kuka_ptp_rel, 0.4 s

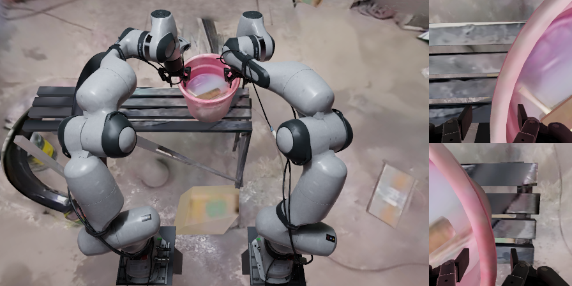R joints -17 27 37 -85 -11 105 20, 648 -123 1119, -5 7 -100, -1 -100 -7, 56. L joints 19 26 -36 -85 12 105 -18, 654 148 1120, -3 -5 -100, -1 -100 5, 60. Camera -139 -18 2039, 47 0 -88, 0 -100 0

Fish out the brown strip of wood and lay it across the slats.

R: PTP_REL {A1 0.09, A2 -0.09, A3 0.21, A4 1.69, A5 0.07, A6 -1.76, A7 -0.06}
R: GRIP(54.7)
L: PTP_REL {A1 -0.13, A2 -0.09, A3 -0.07, A4 1.29, A5 -0.12, A6 -1.41, A7 0.12}
L: GRIP(60.1)
